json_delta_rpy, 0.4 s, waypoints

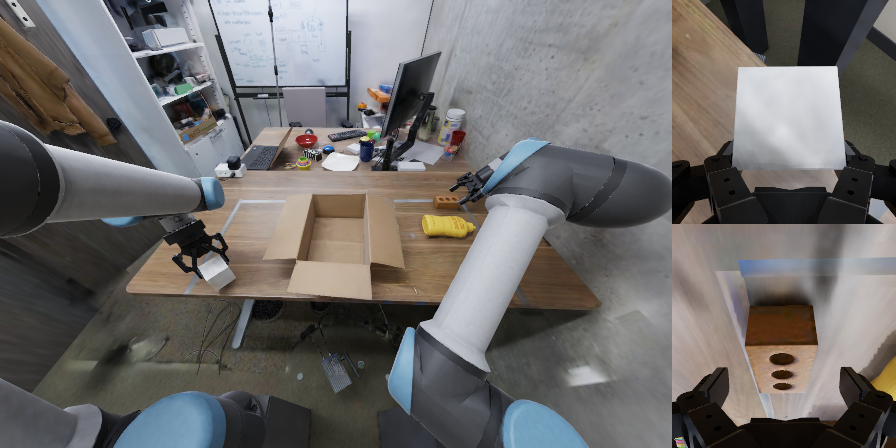R 743 -473 55, 0 65 -76, -100 0 1, 85. L 366 415 68, -36 -36 -86, -72 69 1, 62. Camera 32 17 615, 69 3 -72, 2 -100 -2

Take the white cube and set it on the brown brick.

{"right": {"position": {"x": 1.6, "y": -1.0, "z": 39.8}, "rotation": {"roll": -0.2, "pitch": -0.3, "yaw": 0.0}}, "left": {"position": {"x": 2.1, "y": 1.0, "z": 36.8}, "rotation": {"roll": 0.1, "pitch": -0.3, "yaw": 0.0}, "grip": 0.26}}
